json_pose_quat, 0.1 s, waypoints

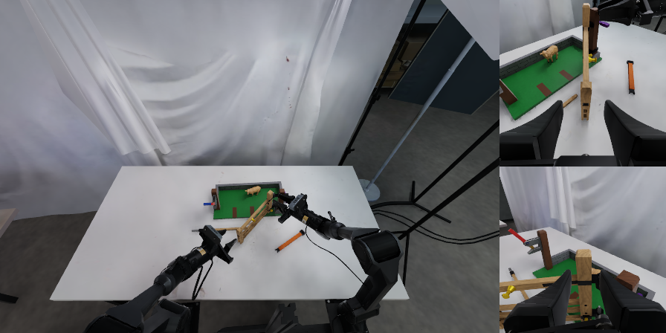R 395 -81 192, 69 71 -14, 72 -69 1, 33. L 246 131 161, 65 -60 -47, -69 -73 -1, 50. Camera -99 50 967, 66 -1 -75, -2 -100 -1
{"right": {"position": [0.395, -0.081, 0.192], "rotation": [0.252, -0.694, -0.299, -0.605], "gripper": 0.033}, "left": {"position": [0.246, 0.131, 0.161], "rotation": [0.185, 0.795, -0.320, 0.481], "gripper": 0.050}}

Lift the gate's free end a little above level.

{"right": {"rotation": [0.251, -0.695, -0.295, -0.605]}, "left": {"position": [0.245, 0.129, 0.162], "rotation": [0.185, 0.791, -0.322, 0.487]}}
